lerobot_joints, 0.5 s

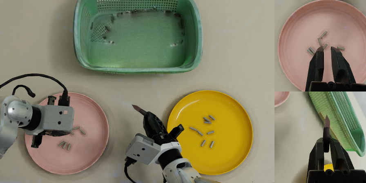R joints -32 -53 69 -37 20 41 -30, 287 -21 77, 81 47 -33, 55 -44 71, 11. L joints -27 65 -26 -9 -10 23 -77, 246 161 61, 4 -52 -86, -100 -3 -3, 13. Camera 81 -18 927, 30 3 -95, 11 -99 0
{"right_j1.pos": -31.9, "right_j2.pos": -52.6, "right_j3.pos": 69.2, "right_j4.pos": -36.8, "right_j5.pos": 19.8, "right_j6.pos": 41.1, "right_j7.pos": -29.8, "right_grip.pos": 13, "left_j1.pos": -26.8, "left_j2.pos": 65.2, "left_j3.pos": -26.4, "left_j4.pos": -9.3, "left_j5.pos": -10.0, "left_j6.pos": 22.7, "left_j7.pos": -77.4, "left_grip.pos": 16}

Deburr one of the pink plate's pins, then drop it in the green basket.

{"right_j1.pos": -43.0, "right_j2.pos": -63.5, "right_j3.pos": 84.0, "right_j4.pos": -16.6, "right_j5.pos": -16.6, "right_j6.pos": 8.6, "right_j7.pos": -28.3, "right_grip.pos": 0, "left_j1.pos": -48.7, "left_j2.pos": 52.6, "left_j3.pos": -48.2, "left_j4.pos": 16.1, "left_j5.pos": -0.1, "left_j6.pos": -11.8, "left_j7.pos": -89.0, "left_grip.pos": 15}
